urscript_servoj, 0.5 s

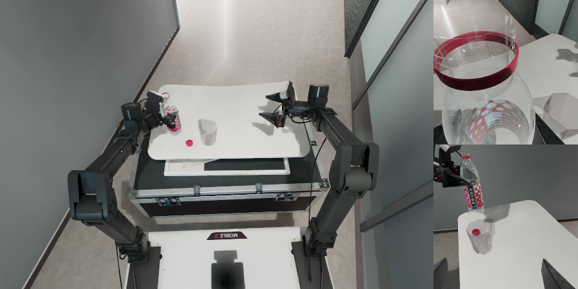R joints -4 102 77 -4 -69 -28, 451 -167 230, 36 91 -20, 93 -37 -3, 87. L joints -3 91 61 9 28 11, 475 199 205, 79 -51 -33, -53 -85 1, 63. Camera -161 13 904, 55 1 -83, -3 -100 -3
servoj([-0.0644, 1.7834, 1.3380, -0.0777, -1.1976, -0.4872]) # right
rq_move(2) # right
servoj([-0.0573, 1.5835, 1.0733, 0.1498, 0.4847, 0.1863]) # left
rq_move(71) # left

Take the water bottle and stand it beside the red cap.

servoj([-0.0650, 1.7774, 1.3417, -0.0965, -1.2071, -0.5074]) # right
rq_move(0) # right
servoj([-0.0444, 1.6404, 0.9772, 0.3173, 0.4637, 0.1805]) # left
rq_move(89) # left
